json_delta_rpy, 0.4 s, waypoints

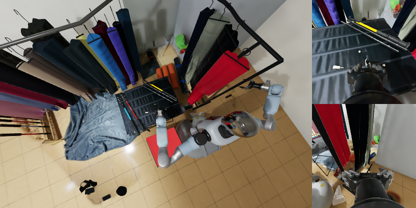R 294 -580 212, 71 39 -59, 48 -88 0, 104. L 430 382 47, 52 -17 -84, -31 -95 0, 34. Camera 219 509 1412, 21 -9 -97, -42 -91 0

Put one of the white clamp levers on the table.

{"left": {"position": {"x": 17.4, "y": -7.2, "z": -37.1}, "rotation": {"roll": 0.0, "pitch": 0.3, "yaw": -1.8}, "grip": 0.32}}
